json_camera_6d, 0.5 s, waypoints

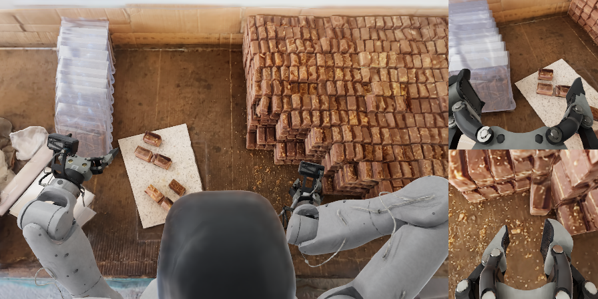R 260 108 1106, 18 -44 88, 97 22 -9, 45. L -357 -20 965, 25 -76 60, 97 24 -9, 121. Camera 1112, 1 -39 -92
{"right": {"position": [0.260, 0.108, 1.106], "rotation": [0.153, -0.871, -0.467, 0.972, 0.218, -0.088], "gripper": 0.045}, "left": {"position": [-0.357, -0.020, 0.965], "rotation": [0.072, -0.604, -0.794, 0.966, 0.241, -0.095], "gripper": 0.121}}

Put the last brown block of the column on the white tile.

{"right": {"position": [0.285, 0.107, 1.113], "rotation": [0.180, -0.866, -0.466, 0.963, 0.251, -0.095], "gripper": 0.045}, "left": {"position": [-0.357, -0.020, 0.965], "rotation": [0.072, -0.604, -0.794, 0.966, 0.241, -0.095], "gripper": 0.121}}
